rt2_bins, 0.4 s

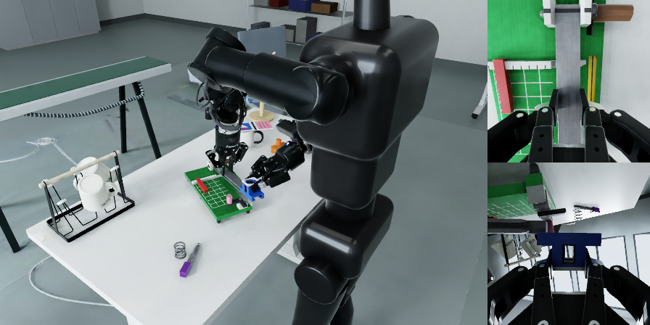R 225 103 122, 38 84 -38, -88 45 13, 39. L 375 24 71, 12 -6 -99, -46 -89 0, 26. Camera -257 801 704, 50 -69 -52, -81 -59 0

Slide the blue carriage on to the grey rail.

0 126 124 125 128 128 132 255 128 128 128 128 128 128 255
